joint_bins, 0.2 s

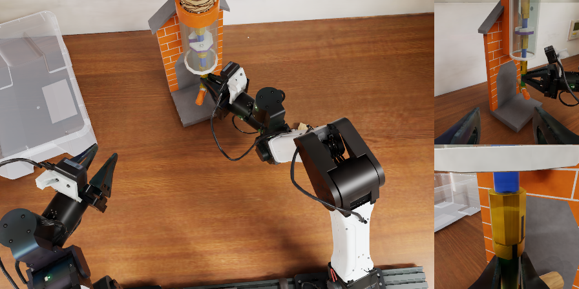R joints 21 125 58 66 -25 -1, 488 16 144, 69 72 -1, 72 -69 0, 14. L joints 25 34 21 12 56 2, 264 218 270, 86 -51 -3, -51 -86 0, 40. Camera 23 29 893, 37 -3 -93, -8 -100 0

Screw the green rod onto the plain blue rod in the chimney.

122 131 136 122 106 128 0 128 128 128 128 128 128 101
